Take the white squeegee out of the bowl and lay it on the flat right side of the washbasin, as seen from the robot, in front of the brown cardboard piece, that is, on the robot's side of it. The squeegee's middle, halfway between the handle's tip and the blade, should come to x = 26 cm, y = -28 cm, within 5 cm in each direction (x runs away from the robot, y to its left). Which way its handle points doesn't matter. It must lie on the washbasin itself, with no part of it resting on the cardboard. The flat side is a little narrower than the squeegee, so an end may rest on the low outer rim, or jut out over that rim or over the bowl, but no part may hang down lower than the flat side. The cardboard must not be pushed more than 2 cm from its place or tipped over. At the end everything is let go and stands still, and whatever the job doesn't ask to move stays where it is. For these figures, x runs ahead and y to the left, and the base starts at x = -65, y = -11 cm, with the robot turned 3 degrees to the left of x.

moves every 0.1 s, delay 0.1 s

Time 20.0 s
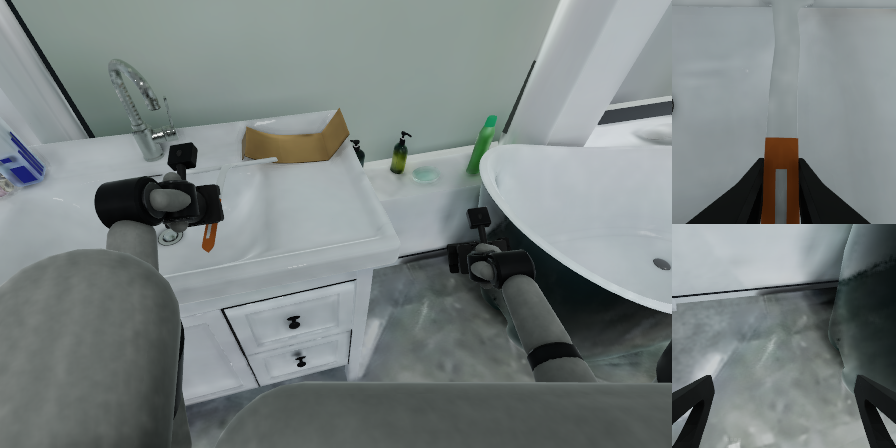C546 R584662381510569572598483502089e575605266 L442617373506569572599485505021e451603265

L562495518
L561495518501499500490
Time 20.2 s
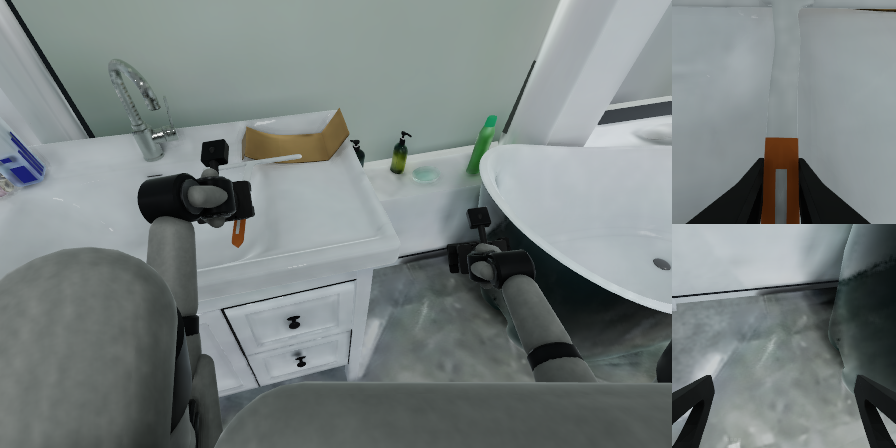C546 R584662381510569572598483502089e575605266 L455617376508568573599485504021e458605268

L562496519501498500490e554500518
L562497520e556497516
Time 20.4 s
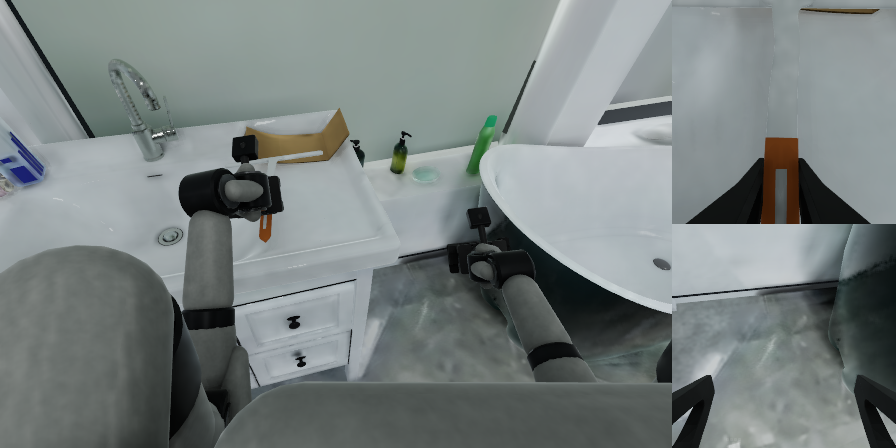C546 R584662381510569572598483502089e575605266 L467617380506568573599486505021e467605271

L562498518501498498490
L561501517
